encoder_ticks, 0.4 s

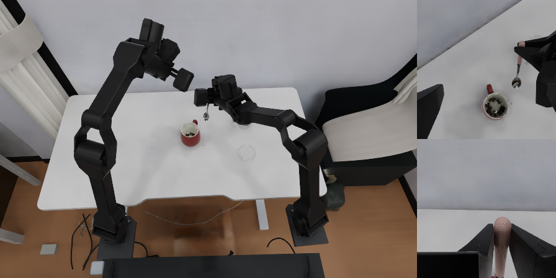R joints 31 117 75 15 5 21, 500 -16 279, 81 39 -45, 28 -92 -29, 9. L joints -21 110 117 -59 11 13, 450 103 417, 49 -38 -78, -61 -80 0, 86. Camera -170 22 1032, 51 -3 -86, -4 -100 1
2405,3379,2901,2224,2108,2289,9,1814,3302,3380,1372,2169,2199,86

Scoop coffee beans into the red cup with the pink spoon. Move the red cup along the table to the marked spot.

2325,3418,2791,2309,2047,2467,0,1814,3302,3380,1372,2169,2199,86
